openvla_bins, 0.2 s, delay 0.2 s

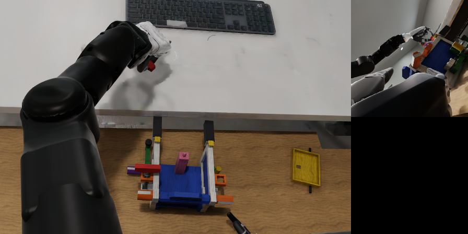R 121 214 799, -47 -88 -6, -5 -4 100, 58, tips -22 80 169, -24 152 176, -27 102 120, -46 104 116, -64 103 111. L -61 -121 904, -23 43 87, 59 -65 48, 18, tips -5 94 163, -4 135 174, 7 99 121, 26 105 118, 44 109 116. Camera 713, 14 -57 -81

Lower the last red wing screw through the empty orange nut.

133 130 117 147 147 119 198 128 128 128 128 128 128 128 128 128 128 128 128 128 128 128 137 132 123 114 140 109 0 128 128 128 128 128 128 128 128 128 128 128 128 128 128 128
